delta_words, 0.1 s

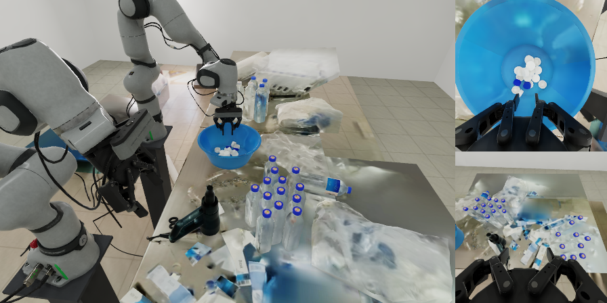R -159 419 398, 48 87 -7, -13 -1 -99, 90. L -1 708 1123, 0 100 -2, -100 -1 -5, 41. Camera 816, 0 59 81, 100 0 0

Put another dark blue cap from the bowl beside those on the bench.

L right 5 down 11 away 1 tipaway 1 cw 1 open 1
